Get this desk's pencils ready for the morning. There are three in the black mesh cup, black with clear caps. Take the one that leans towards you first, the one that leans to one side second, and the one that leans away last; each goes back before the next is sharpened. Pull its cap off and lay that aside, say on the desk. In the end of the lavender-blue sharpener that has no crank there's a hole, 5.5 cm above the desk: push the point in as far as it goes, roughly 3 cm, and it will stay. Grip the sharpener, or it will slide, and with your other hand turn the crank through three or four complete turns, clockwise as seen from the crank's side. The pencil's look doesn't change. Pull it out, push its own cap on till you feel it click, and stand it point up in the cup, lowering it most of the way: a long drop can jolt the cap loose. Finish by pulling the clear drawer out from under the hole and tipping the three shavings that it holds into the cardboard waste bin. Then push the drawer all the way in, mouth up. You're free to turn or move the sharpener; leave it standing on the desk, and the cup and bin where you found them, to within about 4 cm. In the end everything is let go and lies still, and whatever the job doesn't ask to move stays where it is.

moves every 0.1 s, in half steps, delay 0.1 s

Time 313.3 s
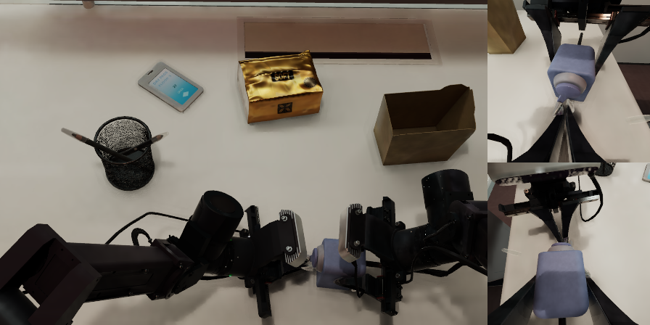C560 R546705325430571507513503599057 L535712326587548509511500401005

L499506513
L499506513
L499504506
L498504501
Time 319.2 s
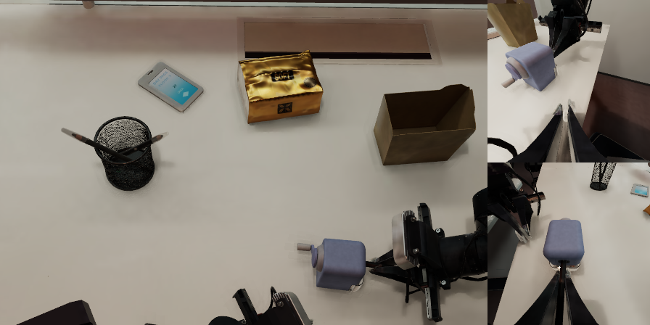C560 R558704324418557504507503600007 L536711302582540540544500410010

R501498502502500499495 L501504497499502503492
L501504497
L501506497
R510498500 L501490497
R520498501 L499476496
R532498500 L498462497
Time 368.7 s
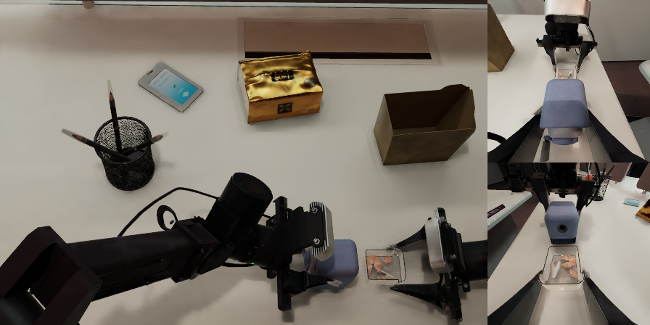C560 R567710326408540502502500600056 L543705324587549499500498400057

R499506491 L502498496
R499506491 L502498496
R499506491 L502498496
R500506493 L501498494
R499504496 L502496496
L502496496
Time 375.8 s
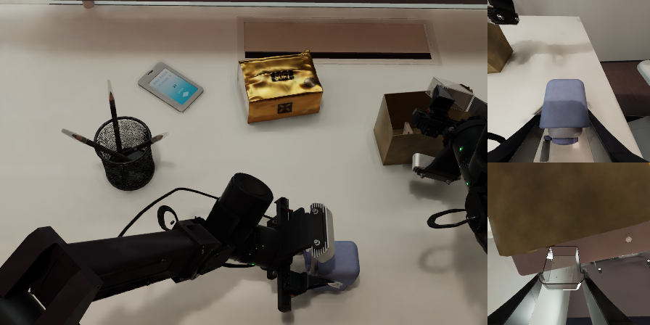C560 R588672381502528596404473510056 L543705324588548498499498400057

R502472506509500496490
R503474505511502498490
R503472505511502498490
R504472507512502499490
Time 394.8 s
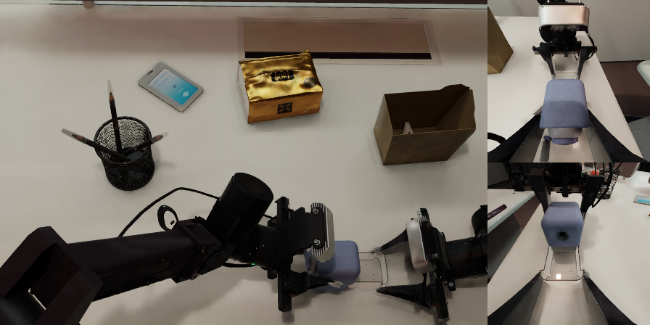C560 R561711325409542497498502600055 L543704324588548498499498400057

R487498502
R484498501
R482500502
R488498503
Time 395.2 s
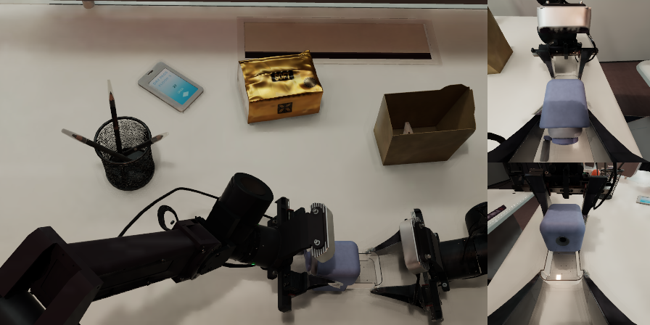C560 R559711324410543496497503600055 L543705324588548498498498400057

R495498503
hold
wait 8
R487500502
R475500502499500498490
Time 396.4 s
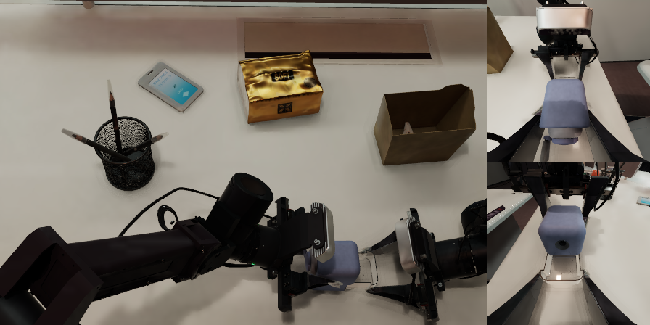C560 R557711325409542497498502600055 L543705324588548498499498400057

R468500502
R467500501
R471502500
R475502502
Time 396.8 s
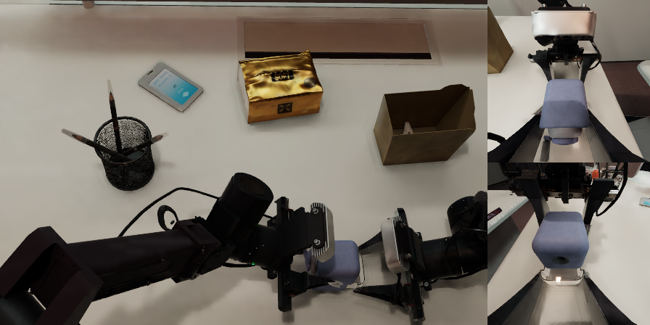C560 R552711325410543497498503600055 L543705324588548498499498400057

R482500502
R486502500
R484500501
R483500500 L502498496
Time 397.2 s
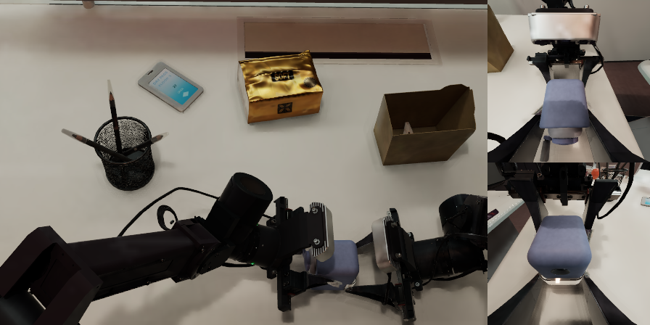C560 R549711325410543498499503600055 L543705324587549499499498400057

R484500498 L502498496
R486500497 L504498495
R492500496 L504496495
R498500497 L504498495
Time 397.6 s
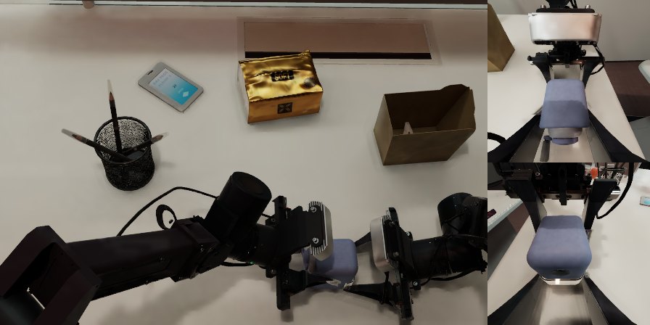C560 R549712325410544498500503600055 L543705325587549499500498400057

R499500496 L506498494
R498500497 L504498495
R498500497 L504498495
R496500498 L504498495
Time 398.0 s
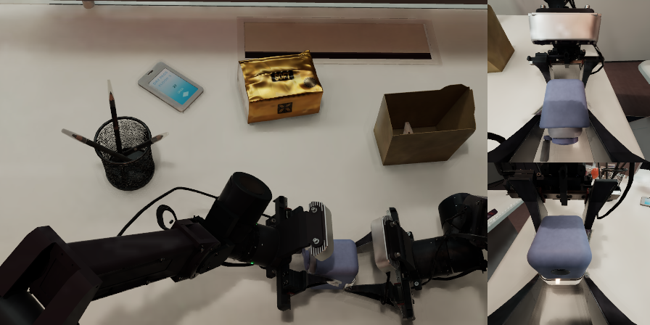C560 R549711325410543498499503600055 L543705324588548499500498400057

R496500498 L502498496
R496500498 L502498496
R496500498 L502498496
R496500498 L502500496
R496502498 L502498496
R496500498 L502498496
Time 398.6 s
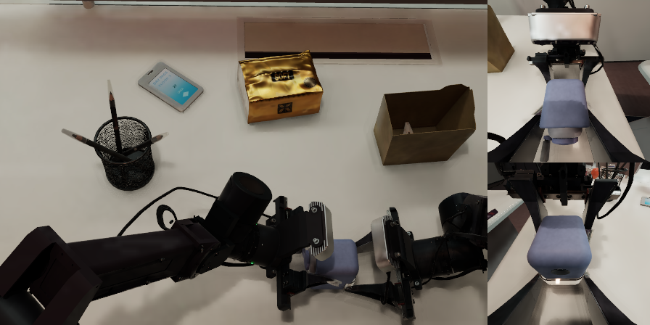C560 R549711325410543498499503600055 L543705324588548499500498400057

R496500498 L502500496
R496500498 L502500496
R496500498 L502498496
R496500498 L502498496
R496500498500500500514 L502500496
R499500498500500500509 L502500496
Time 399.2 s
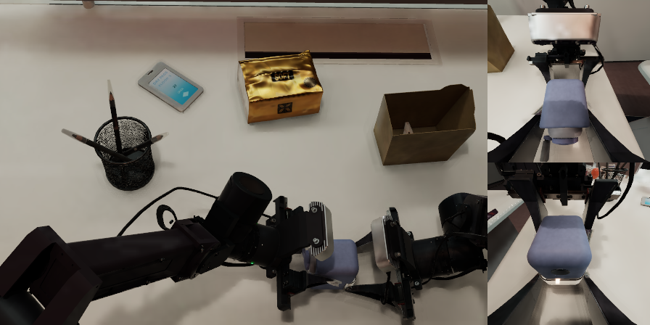C560 R549711325410543497499503600057 L543705324587548499500498400057

R510500500501498502505 L502498496
R524502503 L503496493
R534504501502500499492 L503498493
R545514499502500492493
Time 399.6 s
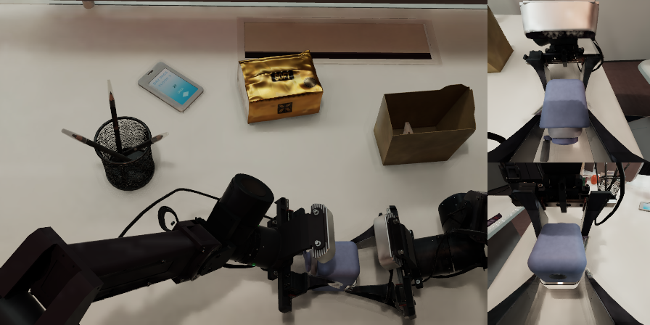C560 R550709325408540497498504600062 L543705324587549499499499400057

R535516498502498492476 L498496504
R523518499503496491479 L498496501
R513518498502496489473
R509518496502498489473 L498496501
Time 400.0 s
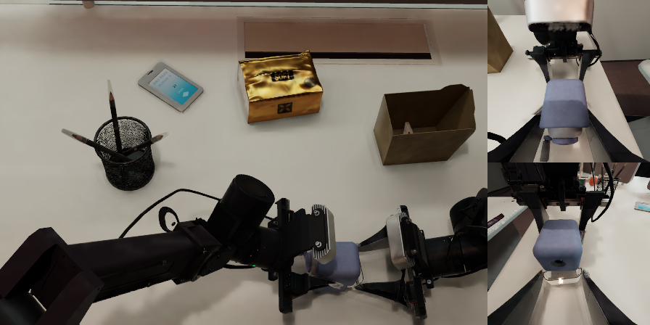C560 R553709325408539497499504600056 L543705324587549499499499400057

R503518498502498489473
R496518498502498489490 L498496501
R493518497502498489490
R493518497502498489490
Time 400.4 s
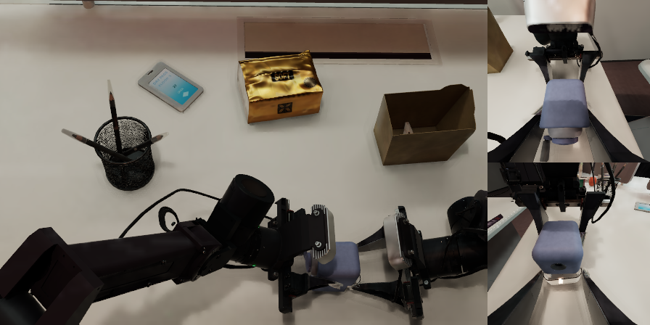C560 R552709325408539498499503600056 L543705324587549499499499400057

R496518498500496490490
R496518498500496490490
R495518496502496492490
R495518496502496492490
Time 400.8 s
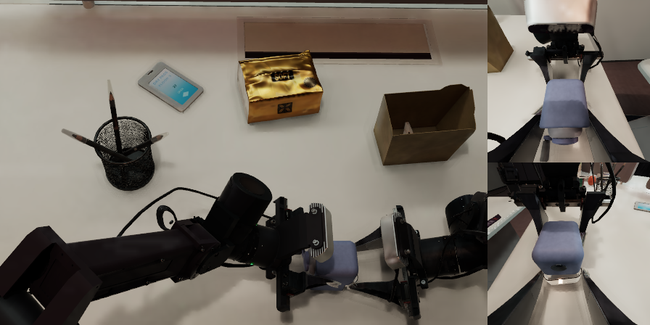C560 R551709325408539499500504600056 L543705324587549498499499400057

R498518497503494491490
R503518498503494491490
R509518496503494491490 L503498498
R512518497502494492490 L503498498
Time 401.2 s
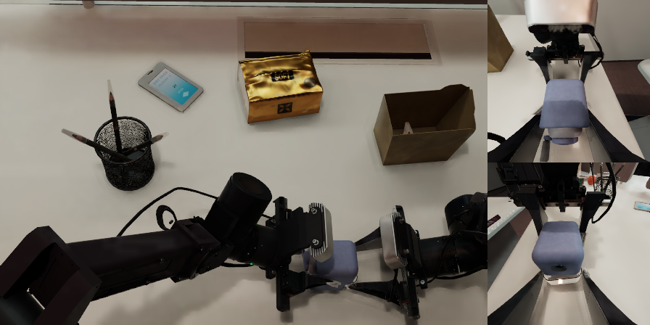C560 R551709325408539499500504600056 L543705324587549498499498400057

R511520495502496492490
R511520495502496492490
R509520496502496492490
R509518496500496490490
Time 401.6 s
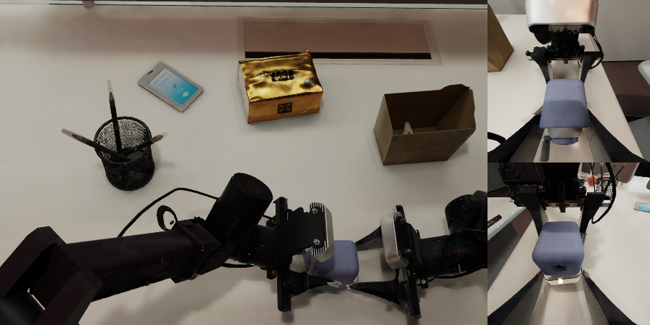C560 R551709325408539498500504600056 L543705324587549499500498400057

R509518496502496489490
R509520496502496489490
R509520496502496489490
R509520496502496489490
R509520496502496489490
R509520496502496489490
R509518496502496489490
R509518496500496490490
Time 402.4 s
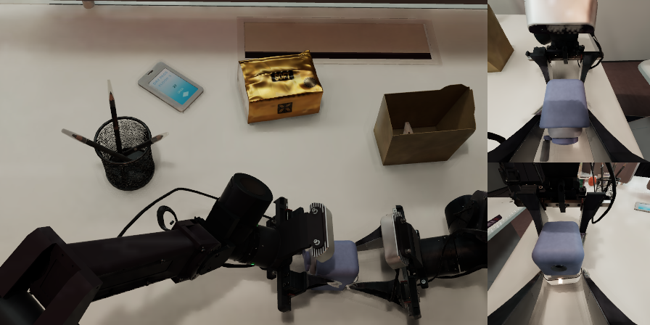C560 R551709325408539498500504600056 L543705324587549499500498400057

R509518496500496490490
R507518496502496492514
R505520497502496492511
R505518497502498492509
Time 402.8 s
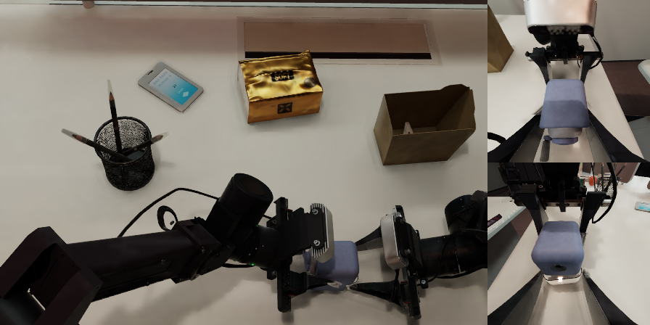C560 R551710325409541497498503600061 L543705323588548497498498400057

R503504501 L495504511
R512500504 L493504514502494503490
R521496505 L495504513
R522496504 L495504513
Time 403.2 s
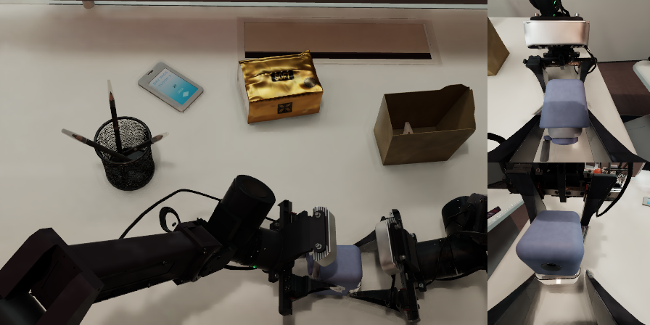C560 R551712324410543496497502600066 L544704322588547496497498400057

R521498503 L493504512
R520498501 L493506512
R520498501 L493506512
R520498501 L493504512
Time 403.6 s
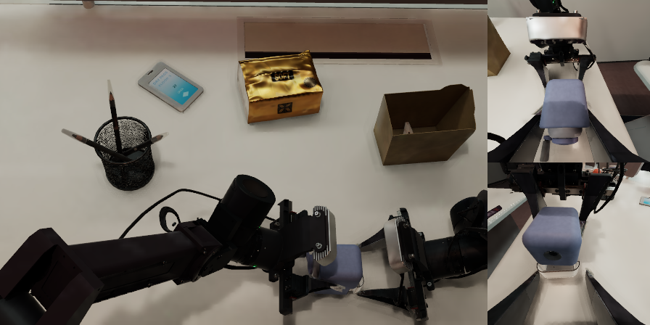C560 R554712325410543497497502600066 L544704322588547496497498400057

R514498500 L493504512
R509496499 L493506512
R507496500 L493506512
R506498501 L493506512
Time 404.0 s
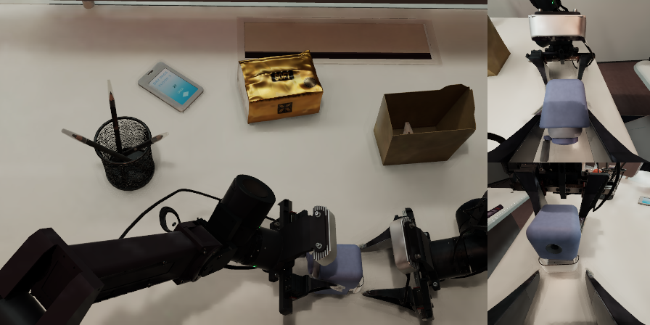C560 R556712325410543496497502600066 L544704322588547496497498400057

R506498501 L493504512
R504498499498502501460 L493504512
R504498499498502501460 L492506510
R504498499498502501473 L494506509
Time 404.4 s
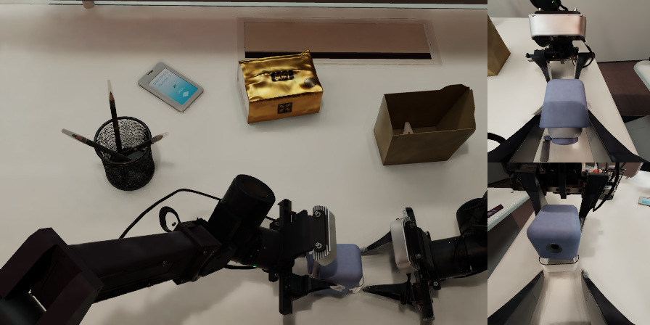C560 R556712325410543496497502600043 L544704322588547496497498400057

R504498499498502501493 L494506509
R504498499 L494506509
L494504509
L494504509
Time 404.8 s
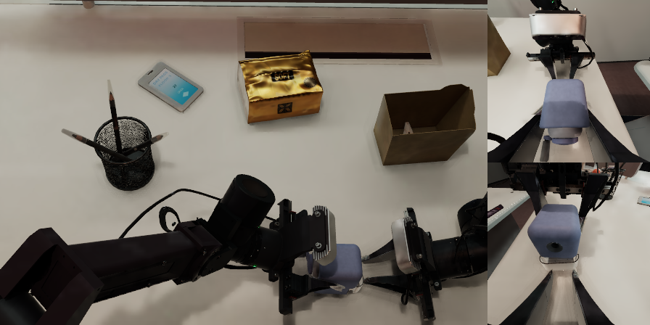C560 R557712325410543497497502600027 L544704323588547497497498400057

L494504509
L494504509
L496504508
L494504506
L494504506
L496504505
L496504505
L494504506
L494504506
L496504505
L496504508
L494504506
L496504505
R493498500 L496504505
R486496497500502500500 L494504506
R481498496 L494504506
R480496499 L494504506
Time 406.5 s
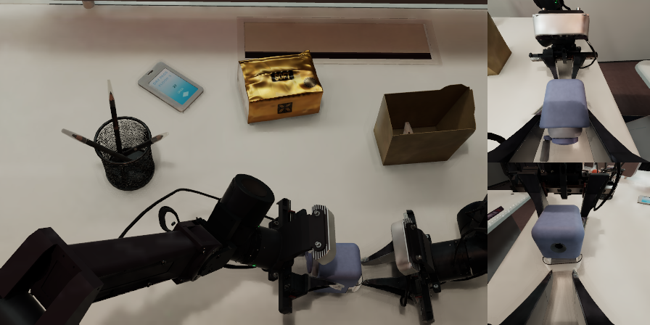C560 R556712324409542497498503600027 L544704323588548497498499400057

R481496503 L496504505
R481496503 L496504505
R482496505 L496502505
R481496503
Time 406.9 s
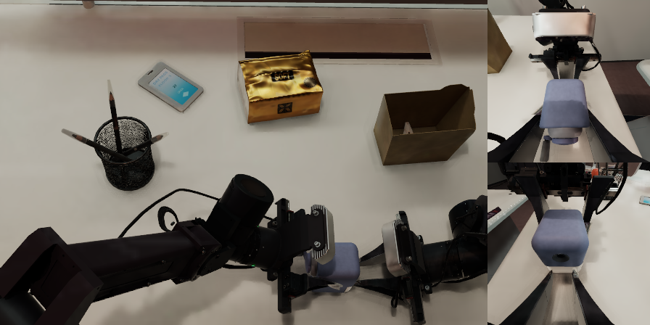C560 R553712324410543498499503600027 L543705323587548498498498400057

R484494501
R486494500
R493494497
R499494498
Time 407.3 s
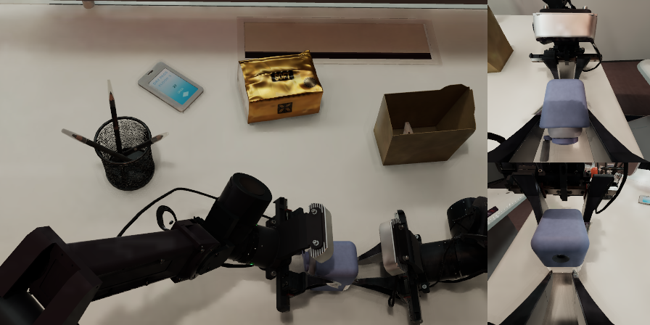C560 R552712324410544499500502600027 L543705324587549498499498400057

R503494498
R502494499
hold
hold
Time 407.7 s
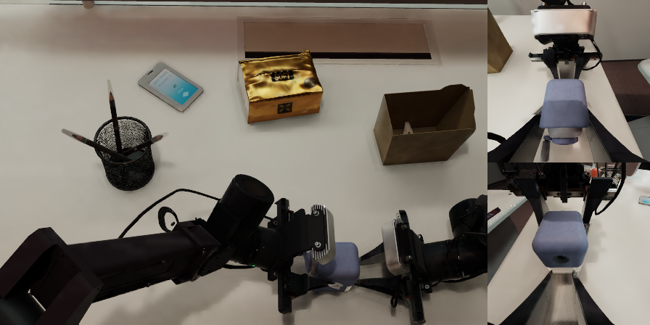C560 R553711324410543498499503600027 L543705323587549499499499400057

hold
hold
L499498503499500498525
L499500503499500498525
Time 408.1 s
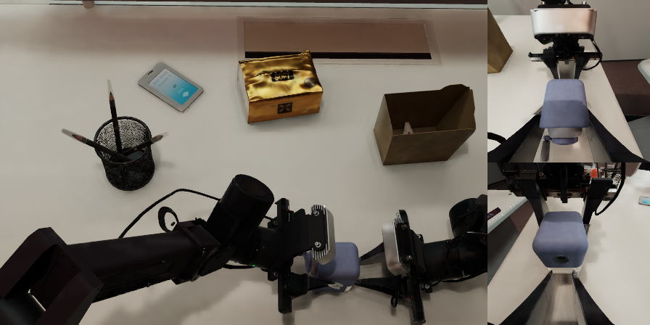C560 R553711324410543498499503600027 L543705323587549499499499400060

L498500501500500500517
L496504501
L496506501
L496506501
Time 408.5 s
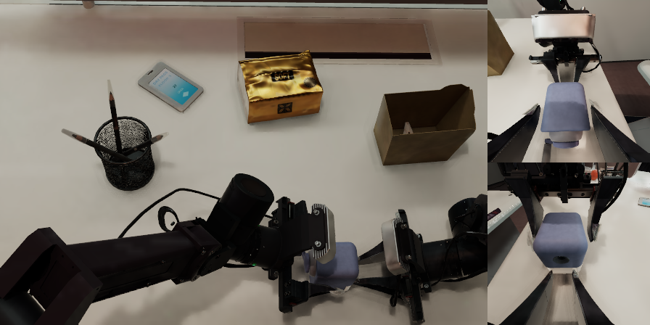C560 R553711324409542498499503600027 L544704324588548499498500400080

L496506501
R512500499 L496506501
R520498501 L496506501
R538486499499500498507 L496506501
R551478497498500497507 L496506501
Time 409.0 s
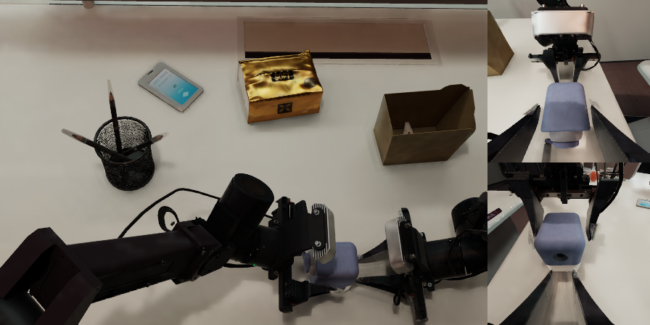C560 R554710325409542498499502600028 L544704324588548499498500400080

R554460495498498494523 L483498500
R550450493497496492519 L469488501
R530464492498494494510 L476488500
R530458492498494494520 L463480496498498501500
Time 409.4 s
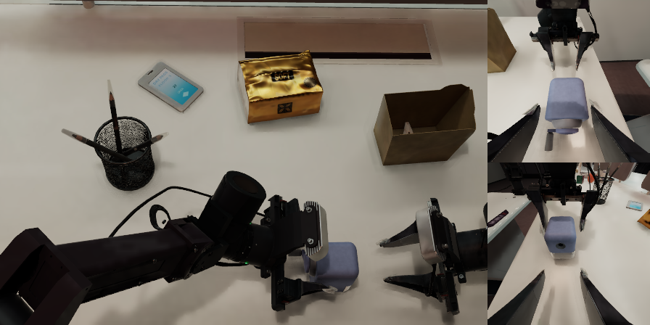C560 R564703326410543499500501600051 L540703324588548499500500400080

R540450492499494491519 L445474486497494502500
R530462492497496492511 L444466482498484504500
R515484490 L459470482499476506500
R502500492 L475478481499476506500
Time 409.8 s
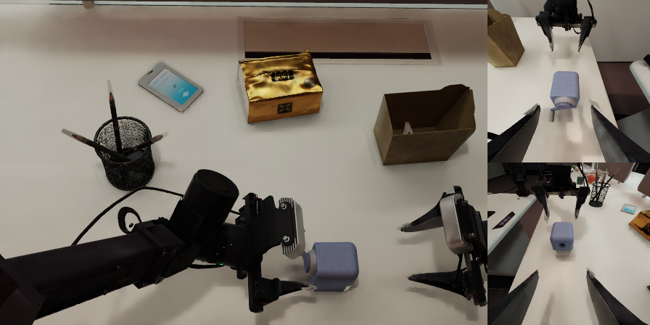C560 R569695326411546498499501600069 L531697322587550505506499400080

R500502493 L486488490499482503500
R503502493 L488492493499484503500
R503502493 L488494493499484506500
R503502493 L489492491499484506500
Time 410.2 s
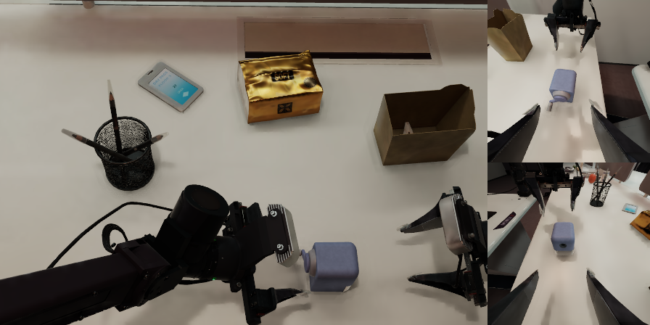C560 R569695326411546498498501600070 L528693319585552514517499401080

R503502493 L488494493498486504500
R503502493 L488500493498488504500
R501502494 L488500493498488504500
R501500494 L490498492498488504500
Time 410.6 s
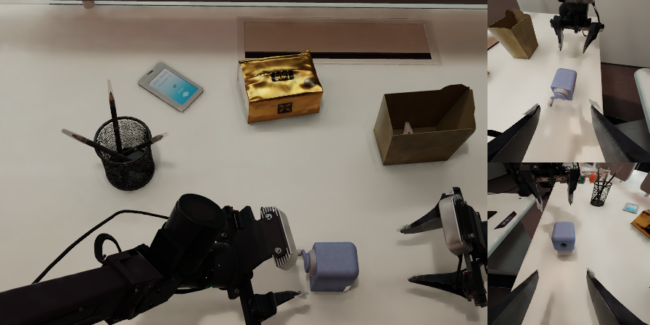C560 R569695326411546497498502600070 L526691318582553520524500403080

L491500494498490504500
L496504498499494503500
L497506499
L500506500
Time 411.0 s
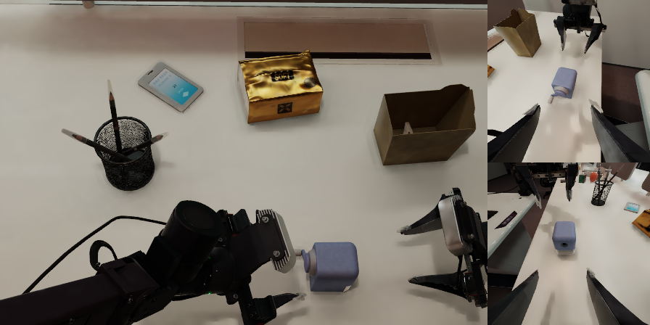C560 R569695325412547497497502600070 L525690317581554523528500404080

L500506500
L500506500
L500506500
L500506500
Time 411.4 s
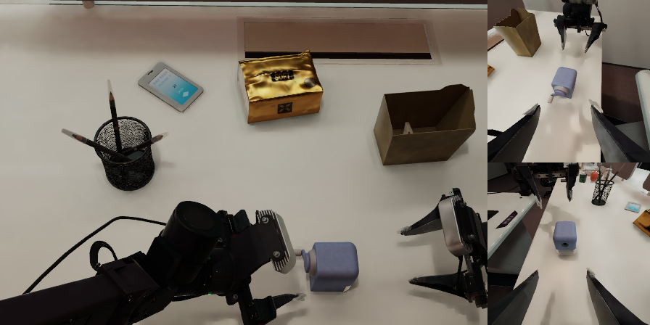C560 R569695325412547496497502600070 L525690317581554523528500404080

L500504500
L499504503
L499504503
L500504500
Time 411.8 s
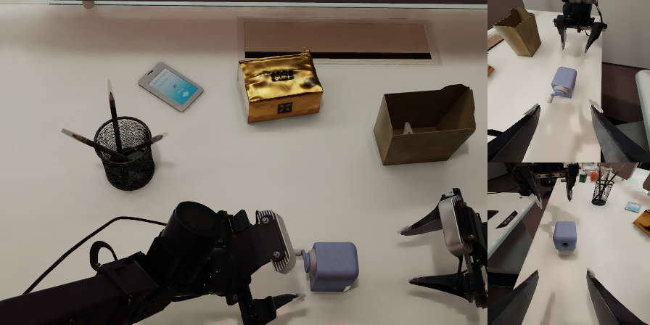C560 R569695325412547496497502600070 L525690316581554523528500404080

L500506500
L499506503
L499504503
L498504501
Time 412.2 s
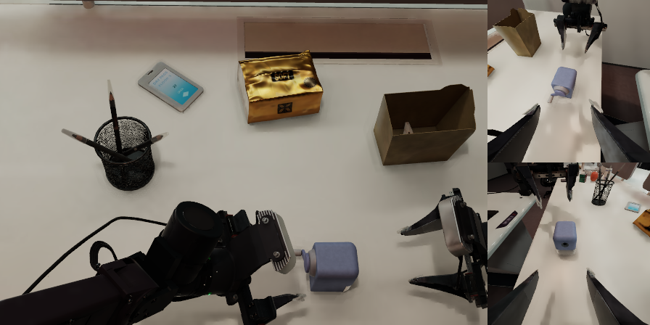C560 R569695325412547496497502600070 L525690316581554523528500404080

L500506500
L501506502
L499506503
L499506503
L500504500
L498504501
L499506503
L499506503
L498506501
L500506500
L499506503
L499506503
L500506500
L499506503
L499506503
L499506503
L501506502
L501506502
done
